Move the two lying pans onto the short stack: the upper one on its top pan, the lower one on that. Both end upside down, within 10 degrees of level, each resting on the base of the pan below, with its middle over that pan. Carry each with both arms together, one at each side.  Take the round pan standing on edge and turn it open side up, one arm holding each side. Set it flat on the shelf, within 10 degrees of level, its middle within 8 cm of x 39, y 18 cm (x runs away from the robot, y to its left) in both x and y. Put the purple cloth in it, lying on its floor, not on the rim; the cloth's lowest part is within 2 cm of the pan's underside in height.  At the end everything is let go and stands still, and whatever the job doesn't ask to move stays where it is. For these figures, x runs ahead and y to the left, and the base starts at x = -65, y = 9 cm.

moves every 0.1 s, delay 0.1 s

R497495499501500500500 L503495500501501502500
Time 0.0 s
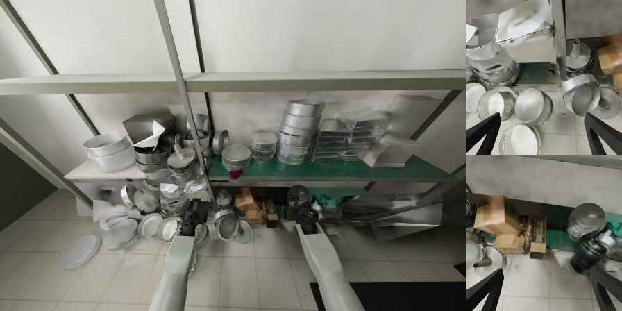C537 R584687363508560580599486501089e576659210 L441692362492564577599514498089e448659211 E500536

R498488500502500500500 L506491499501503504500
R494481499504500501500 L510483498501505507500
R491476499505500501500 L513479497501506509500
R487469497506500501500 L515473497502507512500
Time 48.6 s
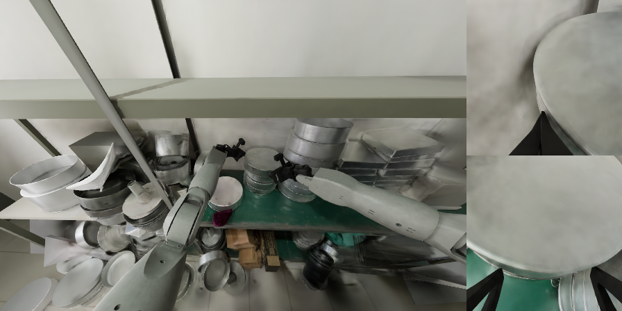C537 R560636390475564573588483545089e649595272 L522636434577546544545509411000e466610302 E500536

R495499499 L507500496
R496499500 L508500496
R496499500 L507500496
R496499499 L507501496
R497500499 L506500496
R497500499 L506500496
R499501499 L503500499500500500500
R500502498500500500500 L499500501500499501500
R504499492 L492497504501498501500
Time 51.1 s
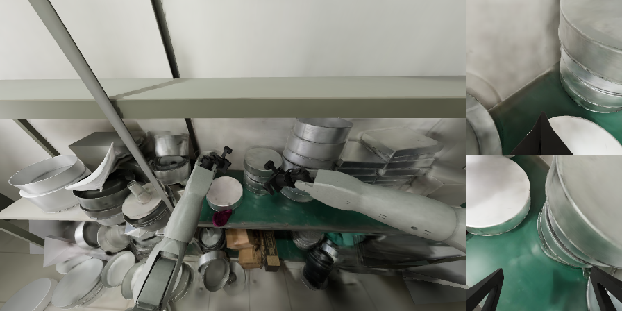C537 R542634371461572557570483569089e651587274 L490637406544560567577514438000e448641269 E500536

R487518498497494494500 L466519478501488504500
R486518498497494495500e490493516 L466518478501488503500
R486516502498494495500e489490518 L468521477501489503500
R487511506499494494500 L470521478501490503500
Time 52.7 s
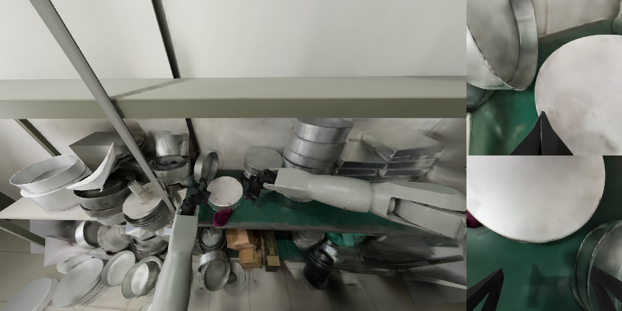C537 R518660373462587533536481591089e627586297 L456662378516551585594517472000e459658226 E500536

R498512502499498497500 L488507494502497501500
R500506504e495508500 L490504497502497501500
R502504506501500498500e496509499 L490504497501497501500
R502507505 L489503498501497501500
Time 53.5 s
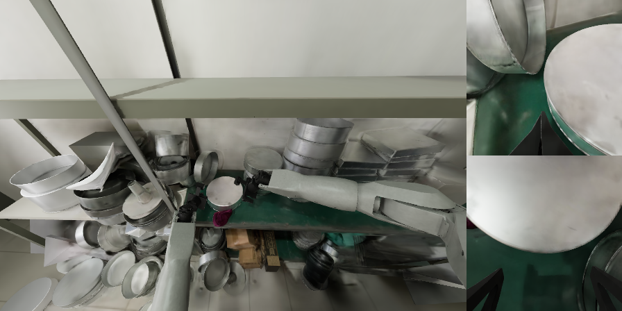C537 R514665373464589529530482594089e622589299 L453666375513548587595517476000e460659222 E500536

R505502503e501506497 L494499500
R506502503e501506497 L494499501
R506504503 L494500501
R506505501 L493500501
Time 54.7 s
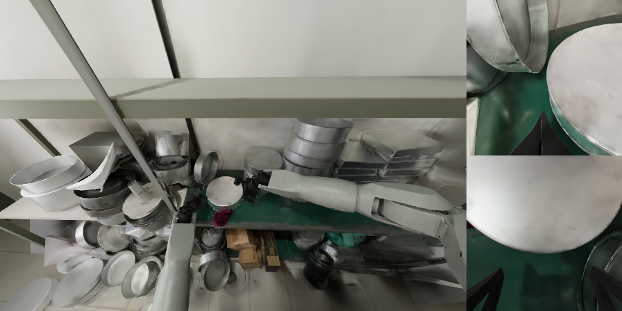C537 R515665374465589529530481593089e622590298 L452666375512547587596518477000e460659221 E500536

hold
R501503500500501500500 L500503502
R501506500500503500500 L499505505
R499518500 L500514509
R496527501 L501520513
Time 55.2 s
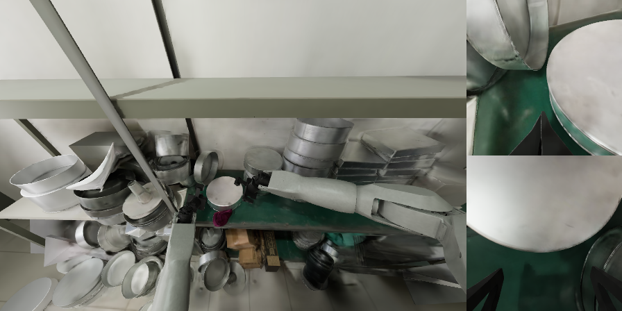C537 R517668375466589531533480592089e621592298 L451669376512548587596518477000e461659222 E500536

R493527503 L503519513
R487524501 L505517512
R483514500e485516500 L510510508e497499506
R483506501500498501500e487514500 L515504506500502499500e497499504
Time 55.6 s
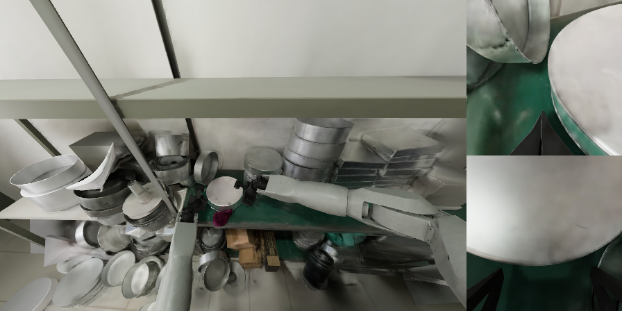C537 R515677377467589532533480592089e618596298 L451677380510548587596518479000e461659225 E500536

R484503495499498502500 L518502502500504498500
R486499495499498502500 L512499502500503497500
R484496494499498503500 L517499501500505496500
R481496493499497504500 L519499501500505496500
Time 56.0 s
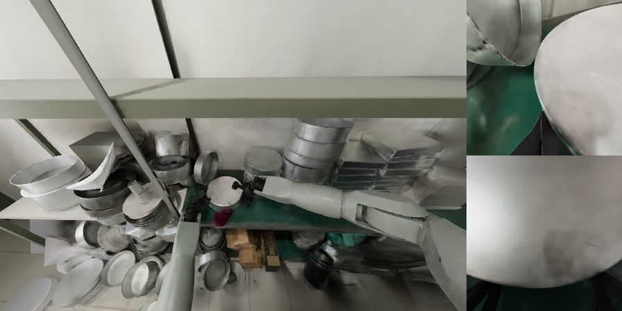C537 R512678377466589531533480592089e615599298 L455677380513548587596517476000e461658225 E500536

R482496492499497504500 L519500500500505497500
R479496491498497504500 L523499500500505496500e496500501
R477495490498496504500 L525499499500506496500e496500501
R475494489498496505500 L527500499499507495500
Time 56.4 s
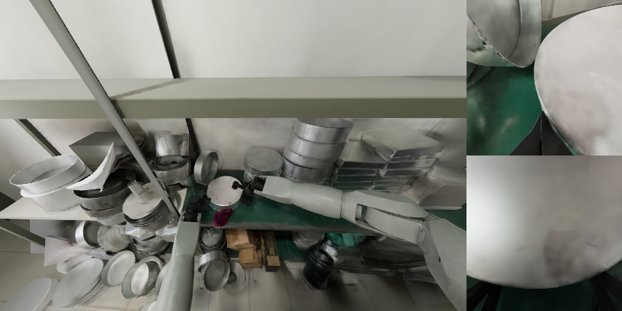C537 R512678377466589532533480592089e615599298 L455677381514547587596516476000e460658226 E500536

R473494488498496505500 L529500498499508495500
R472494488498495505500 L530499498499507495500
R471493487498495506500 L532500498499508494500
R469492486498495506500 L535500498499508494500
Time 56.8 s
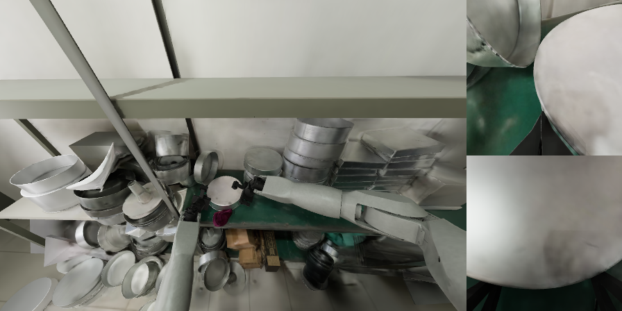C537 R512678377466589531533480592089e615599298 L455677381514548587596516475000e459658226 E500536

R469492486498495506500 L535499498499508494500
R470492486498495506500 L534498497499508494500
R469491486498495506500 L534499497499508494500
R469492486498495506500 L534499497499508494500
R470492486498495506500 L534500497499508494500
R470492486498495506500 L534500497499508494500
R470492486498495506500 L534500497499508494500
R470492486498495506500 L534499497499508494500
R470492486498495506500 L534499497499508494500
R470492486498495506500 L534500497499508494500
R468492487498496506500 L536500497499508494500
R465492487498497506500 L538500497499508494500
R465490487498498506500 L538498497499508494500
R465487487498497507500 L539496496499508494500
R466482487499496507500 L539490495499509493500
R466477486499496507500 L539485494500509493500
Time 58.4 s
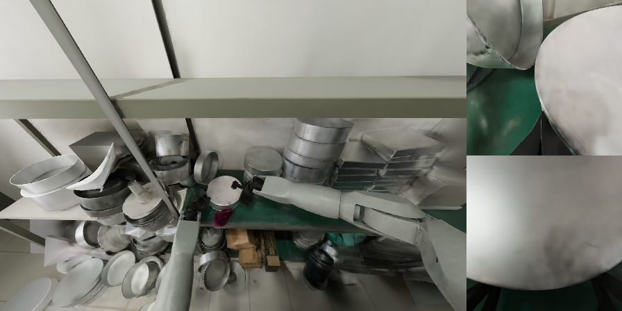C537 R512678377468589531536481591089e614600298 L455676381513548587596516477000e458658226 E500536

R466475486500495507500 L538486494500510493500
R467477485499495507500 L538489494500510493500e499500498
R467481486499494507500 L538494495500510493500
R466483487499494507500 L538495496500509494500
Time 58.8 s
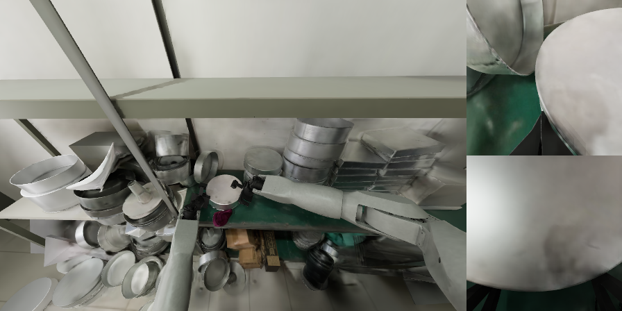C537 R512675376468589532537481591089e615600297 L455672381514548587596516476000e458658226 E500536

R466484488499494507500 L538497496500509494500
R466485488499494507500 L538498496500509494500
R467485488499494507500 L538498496500509494500
R467485487499494507500 L538498496500509494500
R466485487499494507500 L538498496500509494500
R467486487499494507500 L538498496500509494500
R467480487499494507500 L538493496499509494500
R467474487499495507500 L538487495499509494500
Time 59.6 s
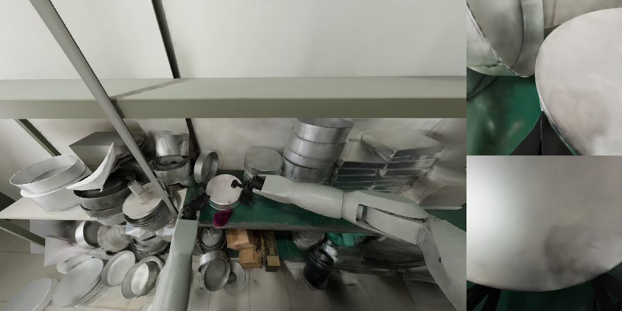C537 R512674376469589532536480591089e616599298 L455671381513548587596516476000e457658226 E500536

R467463487499495507500 L538475496500510493500
R468454487499495508500 L537466496501511493500
R469447488500495508500 L538460496500511493500
R469443489500495507500e502473512 L538456497500511493500
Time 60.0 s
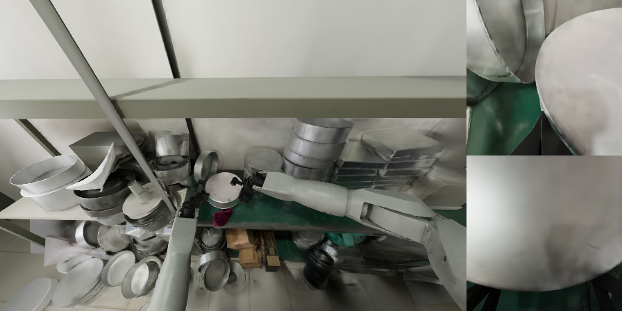C537 R511664374469590531537482591089e618595298 L455662380514549586596516476000e455658227 E500536

R470443490500495507500e501469513 L538455497500511493500
R471440491501495507500 L538455497501512493500
R471442490501495507500 L538455497500512494500
R472445488500495507500 L538457495499512494500
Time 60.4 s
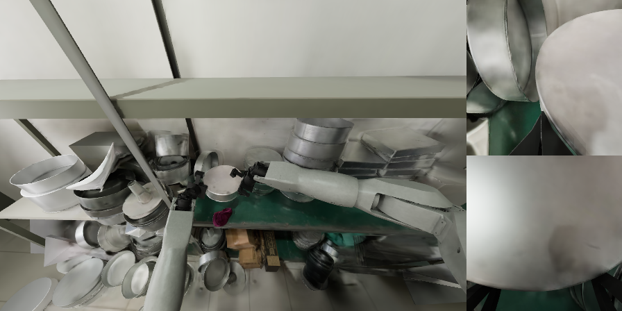C537 R511648374468590532538482591089e621586301 L455645380515548586596516475000e452657231 E500536

R472445489501495507500e500467511 L538457495500512494500
R474445488500496506500e500457513 L539457495500513493500
R476441489500496505500 L540457496500513493500
R475438490501496505500 L539452498501513494500e507494524
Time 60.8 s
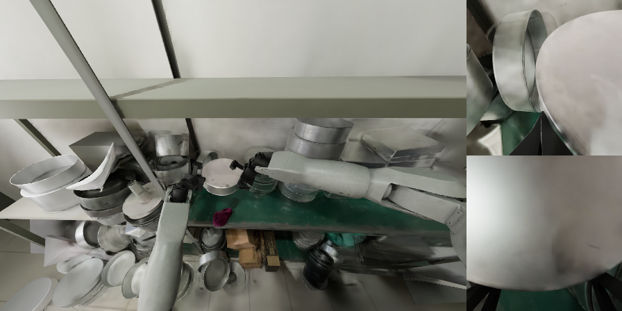C537 R510633374467589532539482590089e623575303 L454630380515548586595516474000e451655238 E500536

R476445489501496504500e497454510 L540456496500514494500e541496526
R478450489500496504500 L541461495500513492500
R478458489500495504500 L542468495500511492500e561495522
R480469489500496504500e495475505 L544474495500512492500e546494518
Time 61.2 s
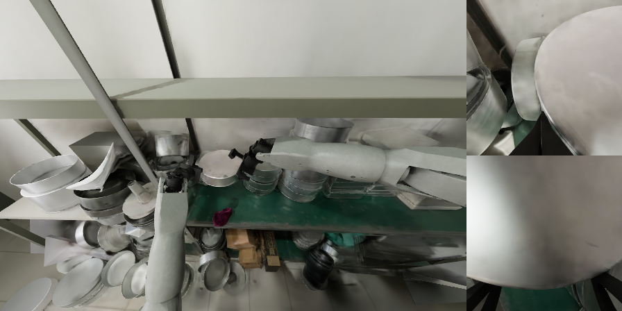C537 R509618374465588533539482590089e624562305 L452617380515549586595518473000e459653246 E500536

R482480490500496503500 L546483496500513491500
R481485490500496503500 L544491495500514492500
R477487489500495504500 L540495494500513493500
R477489488499495504500 L540497494499513493500
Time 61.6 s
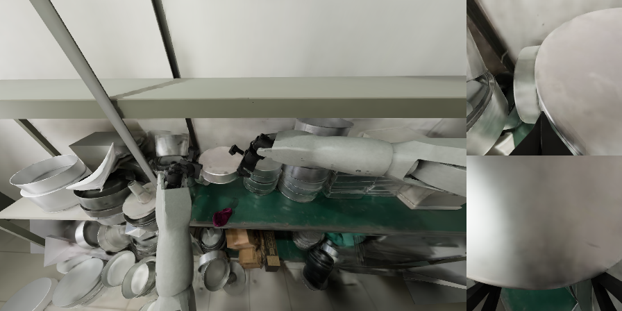C537 R510616374467588534540481590089e624557305 L454613381516548586595517473000e466652250 E500536

R477490488499496504500 L540497494499513493500
R477490488499496504500 L540497494499512493500
R477489489499495504500 L540498495500512494500
R478490489500495504500 L540498495500512494500
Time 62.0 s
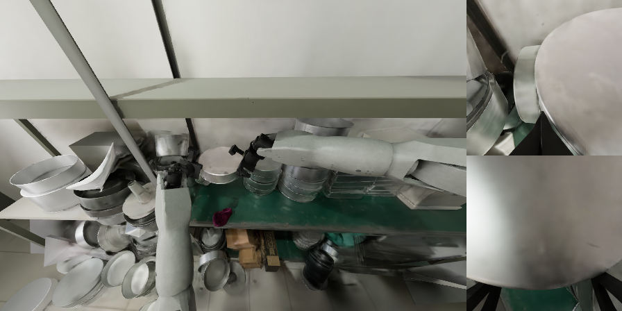C537 R510616374467588533540481590089e624557305 L454613381516548586595517473000e467652250 E500536

R477489489500495504500 L540497495499513493500
R477489489499496504500 L540497495499513493500
R477489489499496504500 L540497495499513493500
R481490490500497505500 L545498498499514493500
R486490491500498505500 L550499501499516493500
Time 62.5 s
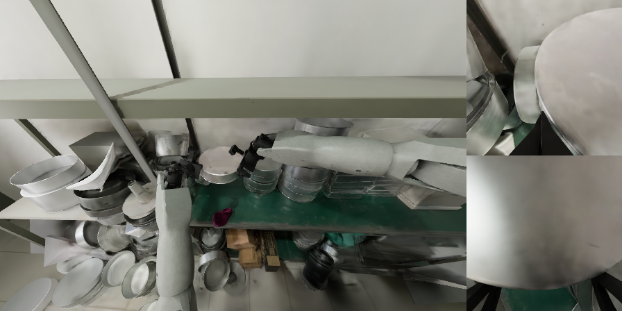C537 R510616374467588534540481589089e625558304 L454613381516548586595517473000e467652251 E500536

R494490494500501506500 L559498508499520492500
R501489497501504507500 L566496513499523492500
R504489498501505508500e513500492 L570495515498524492500e511489523
R505490499502505507500e513497492 L571494514498524492500e512488524
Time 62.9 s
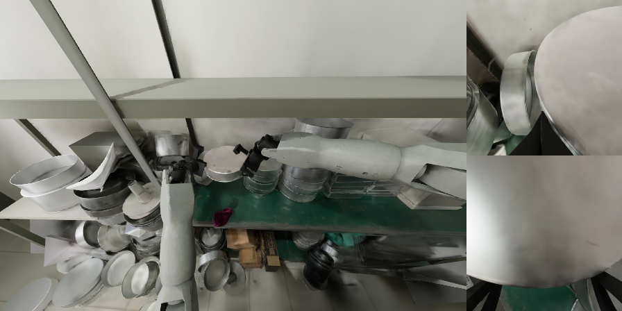C537 R518616375468587538549481585089e629560301 L462614388528549583591515461000e467650256 E500536

R504488501503505508500 L569494514498523492500
R502486502503505508500 L567493513499523493500
R501488502503505509500 L566493512498523493500
R500489503503505509500 L566494511498522493500
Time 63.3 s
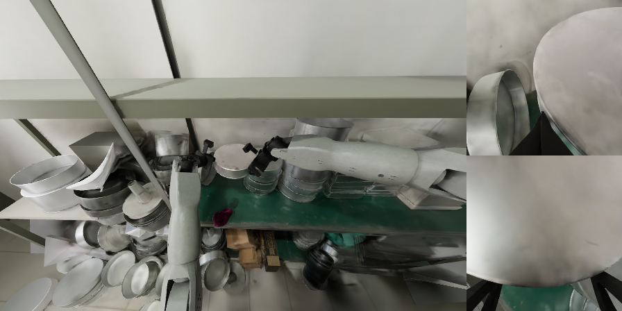C537 R528616378471585544560480578089e636561297 L475614398541549577584513447000e468645265 E500536

R500489503504505509500 L565494509498522493500
R500489503504505508500 L565494508498522493500
R501488504504505508500e507498494 L565494507497522493500
R501488506504506508500e506498495 L565494507497521493500
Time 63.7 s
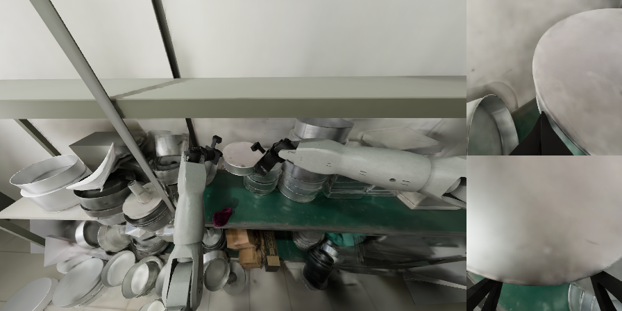C537 R536617381473582550569480569089e640563292 L486614407553549569575511435000e469639274 E500536

R502486507504506507500 L564494507497521493500
R502485508505506507500 L563494506497521493500e503480524
R502486509505506507500 L563494505497521494500e500479525
R501487509505506507500 L560494504497521495500
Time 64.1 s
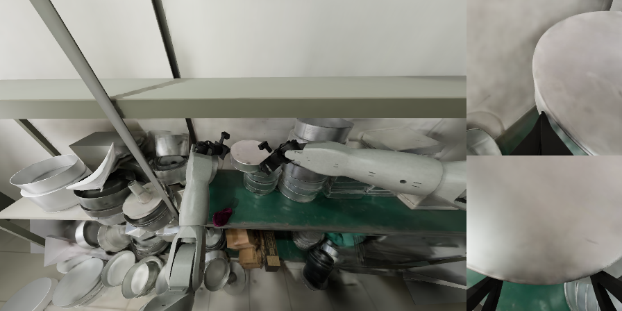C537 R545618384478580555578480560089e644564289 L499614416564549560565508424000e469631284 E500536

R499485509506505507500 L557494503496520495500
R497484509506504506500 L555493501496518494500
R495486507505503505500 L550494495497516495500
R493487507504502505500 L547495492497515495500e503486512
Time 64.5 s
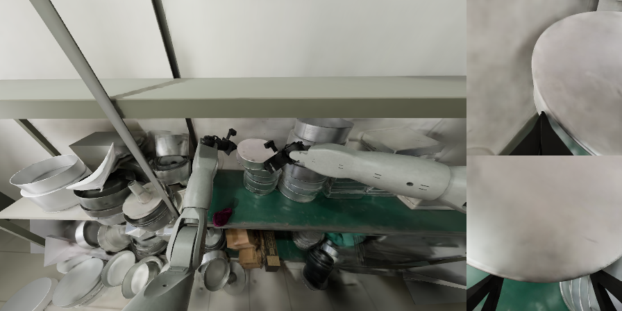C537 R551617387482578560583479552089e646566287 L508614423570549551556507417000e469623292 E500536

R492487506504502506500 L544496491497514495500e500486512
R489486506504501506500 L540495491497514495500
R488484506504500505500 L537495489497513496500
R488484506504500505500 L536495488497512496500
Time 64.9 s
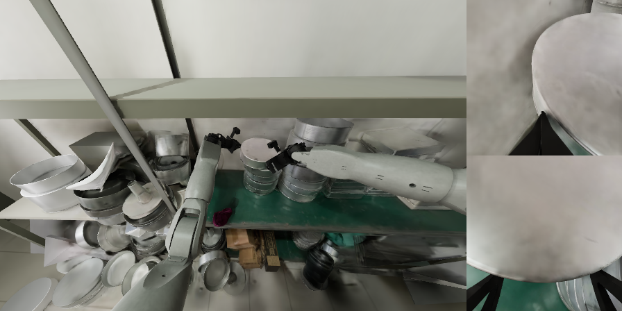C537 R554618388484577562586480547089e647566286 L513614427574549546551505414000e468618296 E500536

R487485505504499505500 L534495485498511496500
R487486505503499504500 L534495485498511496500e502495504
R488487505503500504500 L535497486497511496500e501493505
R487487505504500505500 L533496486497512496500
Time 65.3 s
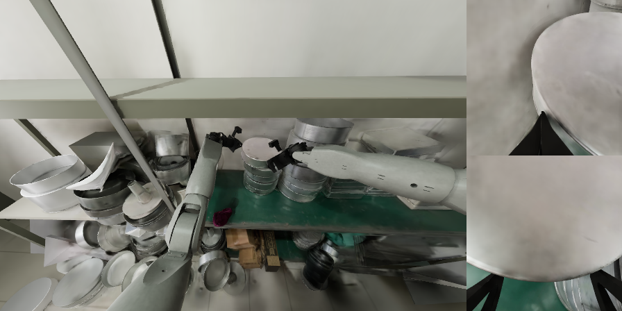C537 R556618389485577563587480545089e648566285 L516615428575549545548505413000e468615298 E500536

R486485505504499505500 L532494486497511496500
R486485504504499504500 L531495484497510496500
R485485504503498504500 L530496483497510496500
R485486504503498504500 L529497482498509496500
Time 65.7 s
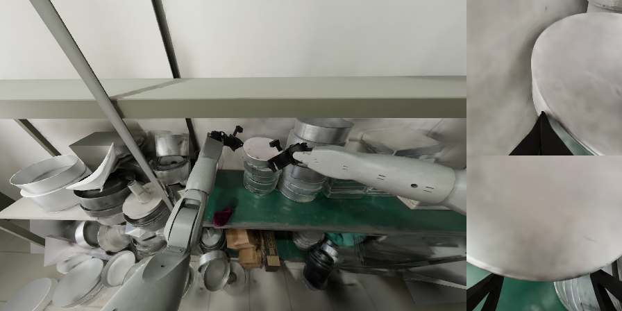C537 R556618389486576564588480544089e648567285 L517614429576549543547505412000e467612300 E500536

R484486504503498504500 L528497482498509496500
R484486503503498504500 L528496482498509496500
R484486503503498504500 L528497482497509496500
R484486504503498504500 L528497482497509496500
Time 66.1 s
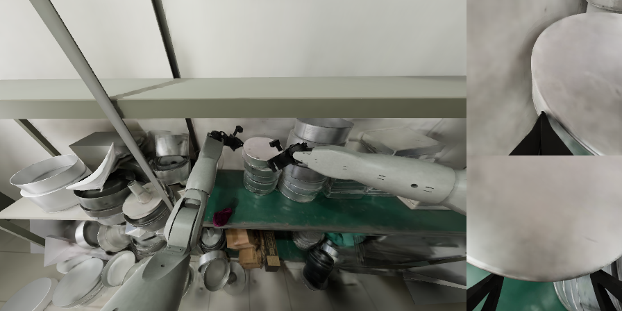C537 R556618389486576564588480544089e648567285 L517614429576549542546505412000e467612300 E500536

R484486503503498504500 L528497482497509496500
R484486503503498504500 L528497482497509496500
R484486503503498504500 L528497482497509496500
R487488505503498504500 L531500483498509496500
R490490506503497504500 L535503483498509496500
R494493507503497504500 L539506484497508496500
R495495507503498504500 L541508484497508496500
R492495506503498504500 L538507484498509496500
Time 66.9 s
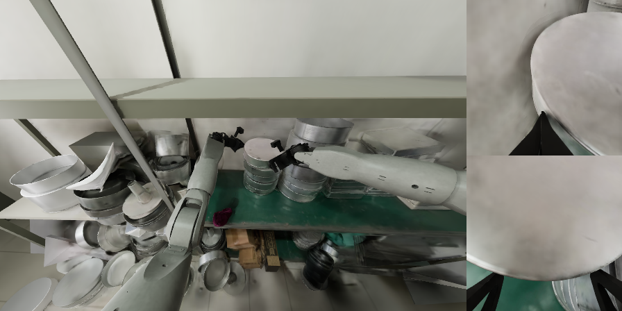C537 R559619390485576563587480544089e649567284 L520617430576549543547504412000e468612300 E500536

R489495506504498504500 L534506483498509496500e504500500
R486495506504498504500 L531506483497509496500e501501500
R483495505504497504500 L528506482497509497500
R485494504503497504500e496507503 L524503483498508497500
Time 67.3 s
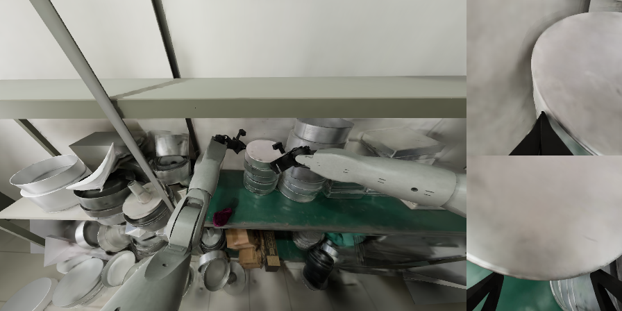C537 R560622390485575564588480544089e649568283 L521621431576549543547505412000e468612300 E500536

R486494503502498503500e496507503 L521501485498507498500
R488495502501498503500 L519502486498506498500
R489496501 L516502488498506498500
R490496500501499502500 L514503489498505499500
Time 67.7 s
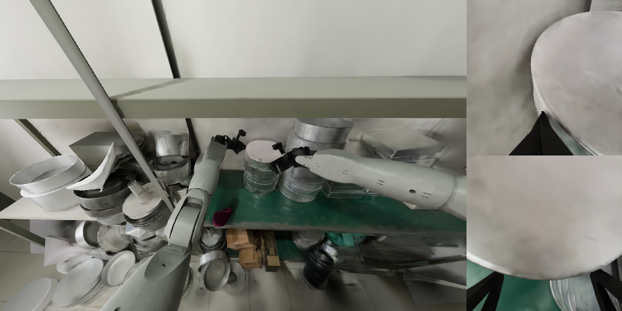C537 R560622391485575564588480544089e649570283 L521621431576549544547505412000e468612300 E500536

R491497500 L513502490499504499500e496502499
R492496501 L513501490499504499500e495501499
R493497501 L509501491498504498500
R494497501501499501500 L507500493498503499500
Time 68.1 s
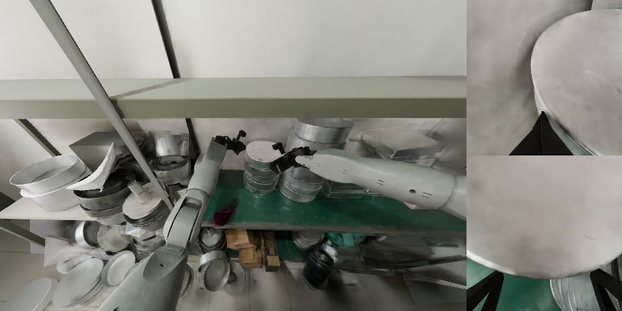C537 R560623391484575564588481544089e649570283 L521622431575549544548506412000e466612300 E500536

R494497501 L508500494499503499500
R494497501 L508500493499503499500
R494497501 L508500493498503499500
R494497501 L508501493498503499500
R495497500 L509500493499504499500
R495498500 L509500493499504499500
R495498500 L508500494499503499500
R495498500 L508500494499503499500
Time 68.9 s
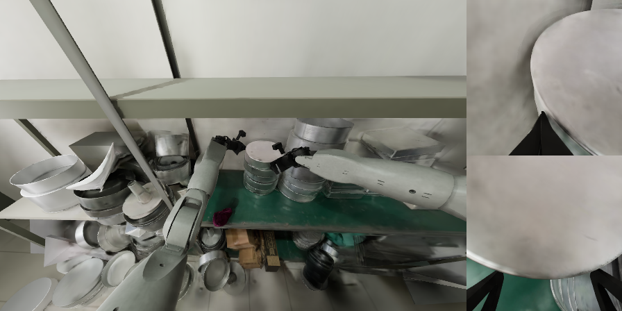C537 R560623391484575564588480544089e649570283 L521622431575549544548506412000e466612300 E500536

R495498500 L508500494499503499500
R496499500 L508500494499503499500
R498500498500500500500 L503500497499502499500
R501500496 L498500500499501500500
R505496490499500500500 L490495505500500500500
R510493483 L482491509501498501500
R509480481 L476482506501497502514
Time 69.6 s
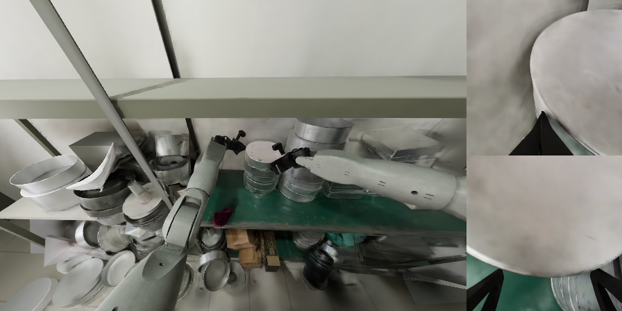C537 R559622387483575564587481545089e651569281 L521622431576549542546505411000e464612301 E500536

R512468483 L473470502502497502505
R496477484504499500495 L469475501504496508509
R480493481507496501495 L465487502505494514505
R480508482504496500500 L470498502503494513506
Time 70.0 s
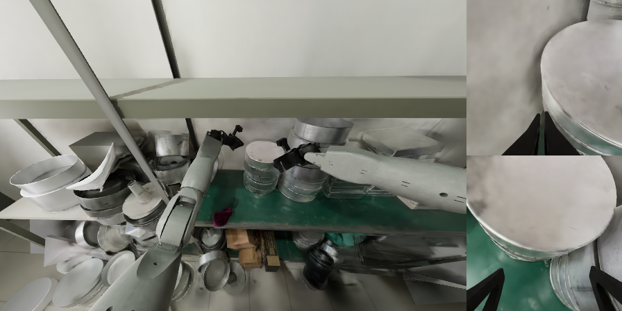C537 R558610383481569570587478544085e654567278 L513612430571554545547512413010e460611301 E500536

R478521481502495500500 L473501502503494512512
R475521485504495500500 L473506503504494514511
R477518487504496500500 L475507503504494513507
R474521485503495500493e493521503 L474504504504494513512
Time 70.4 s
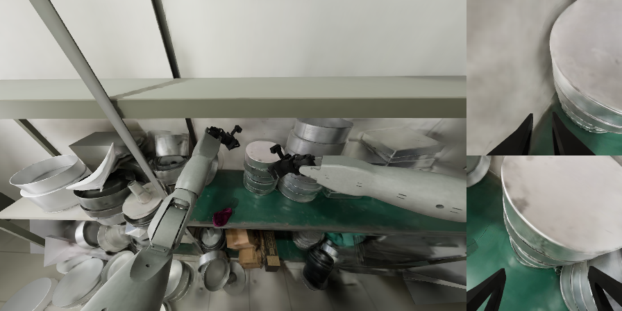C537 R548617376476565572584477549085e653571278 L506614429559564550548522415021e453612300 E500536

R472520488505494500493e492525502 L473504503504494515511
R476522488503495501500 L475502504504494513507
R474524488503495501500 L474500504505494513512
R472521490505494500500 L474501504505494515511
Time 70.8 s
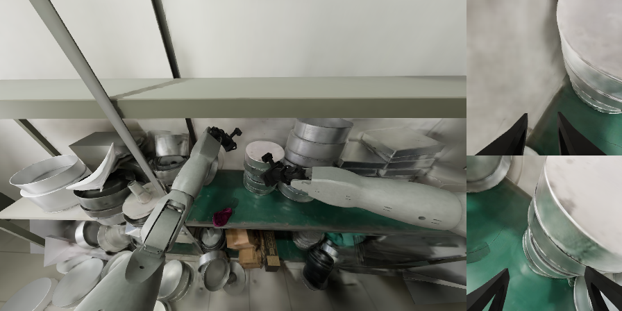C537 R538623373470559575581474553077e649578280 L500616428545571555548533419036e449613299 E500536

R475517492504495500500 L476501504505494513506
R474520493503495500492e487524504 L477500504505494513512
R472520496504494500492e485528503 L475501504505494515511
R476524495502495500495 L477499504505495512507
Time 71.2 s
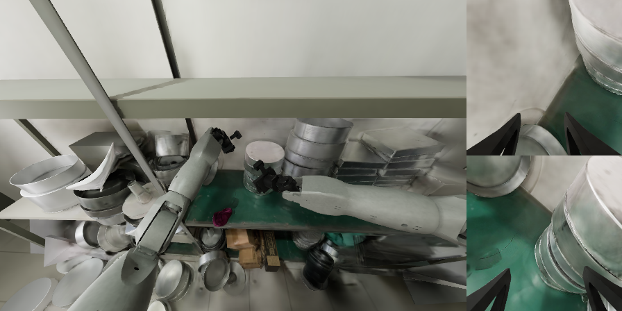C537 R527627372464551578577469556069e645584282 L494620427527576559544545422051e445613298 E500536

R474525495502494500500 L478497505505494512510
R471522498504493500500 L477497505506494515510
R477517501504495500500e485520504 L479496505505495513506
R474517501503495500500e483523503 L480496504505495512505e499501499
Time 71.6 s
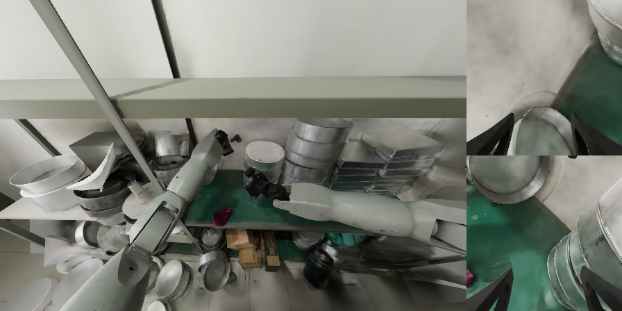C537 R516634371456546577571466561069e638592285 L490622427512577563539555426061e441613298 E500536

R472525499503494500500 L478496504506494514500e500502498
R477522502502495500500 L484498503505495512500
R474520502503494500500 L488503500503496512500
R472519506504493500500e479519505 L484501501504496514500
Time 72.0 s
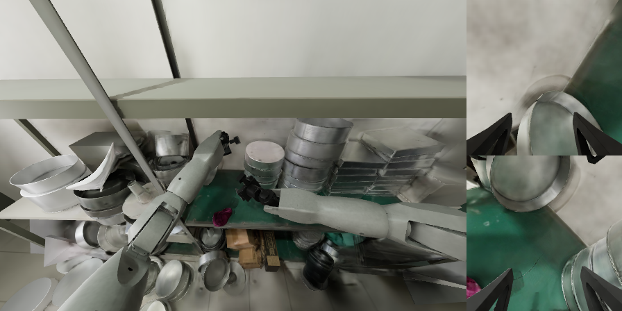C537 R505641371449541575566464565069e631599287 L484623427495575567533564431064e441613297 E500536

R476517507504495499500e480520503 L482496504505496513500e503503499
R475523504502495499500 L480493505505495513500e506505498
R472523506503493500500 L484496504505495513500
R475518508503494500500 L494503500504497512500
